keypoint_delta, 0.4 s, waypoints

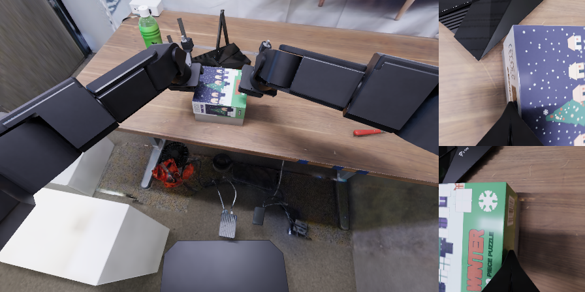R 91 436 444, -18 89 42, 97 24 -8, 0. L -75 441 464, 30 89 34, 95 -22 -24, 0. Base. Camera 516, 0 87 50, 100 0 0

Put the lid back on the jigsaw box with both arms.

R493501500500502494501502495 L509505501511497494512499494 B500500500
